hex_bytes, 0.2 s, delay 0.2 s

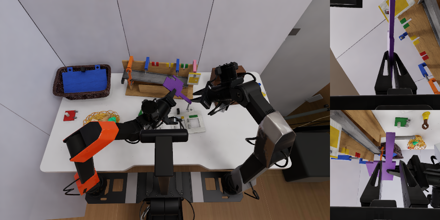R 125 622 421, -64 69 33, -38 8 -92, 27. L 38 617 450, 51 4 86, -53 80 27, 6. Camera 855, 0 87 50, 100 0 0

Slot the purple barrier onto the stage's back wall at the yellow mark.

7F98068157FD8037F4B48800800800800800800FFF
